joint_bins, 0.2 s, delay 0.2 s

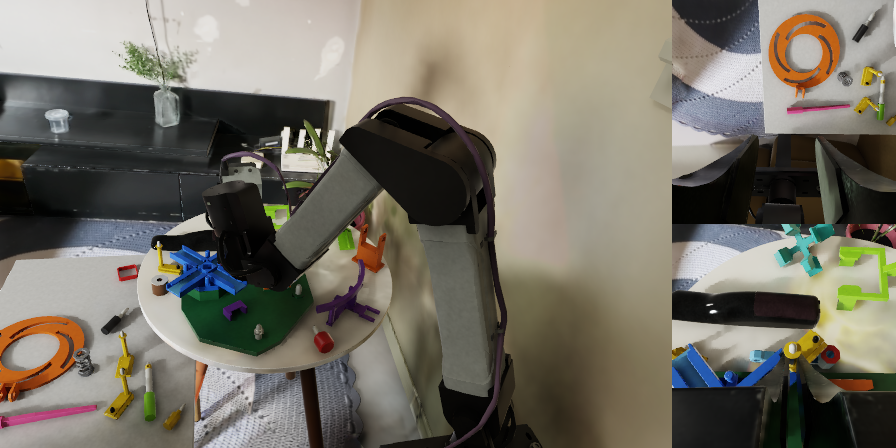R joints 46 112 51 38 42 13, 403 -46 76, 96 4 -29, 5 -100 4, 6. L joints -2 78 85 -72 -1 -2, 269 300 237, 42 0 -91, -1 -100 0, 47. Camera -269 -20 560, 80 -24 -55, -21 -97 11

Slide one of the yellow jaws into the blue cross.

127 128 127 131 128 127 0 128 128 128 128 128 128 140
